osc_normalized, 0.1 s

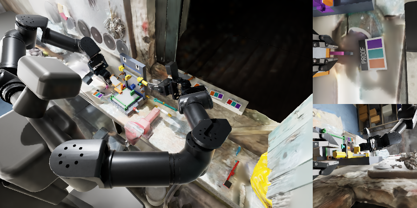R 485 -31 216, -3 94 -34, 99 0 -10, 31. L 435 328 29, 17 1 -99, -4 100 0, 22. Camera 12 -461 824, 48 41 -77, 65 -76 0

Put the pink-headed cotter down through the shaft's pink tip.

[0.000, 0.000, 0.000, 0.000, 0.000, 0.000, 0.41, -0.001, -0.002, -0.007, 0.000, 0.000, 0.000, 0.56]
